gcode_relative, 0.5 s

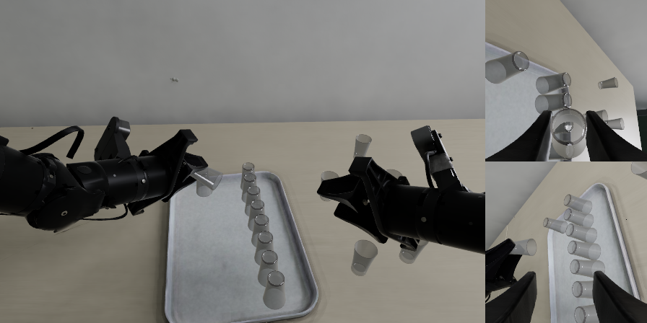R 318 -144 145, 63 63 -44, -1 -57 -82, 44. L 406 63 127, 70 -55 -45, 5 -60 80, 25. Camera 6 -21 462, 78 1 -63, 0 -100 -2

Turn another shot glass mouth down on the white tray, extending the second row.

T1 G91 G1 X-13.2 Y-29.3 Z-18.8 A-18.7 B-7.0 C4.1 S44.6
T2 G91 G1 X14.1 Y1.9 Z-25.0 A19.2 B-4.0 C-5.4 S21.6
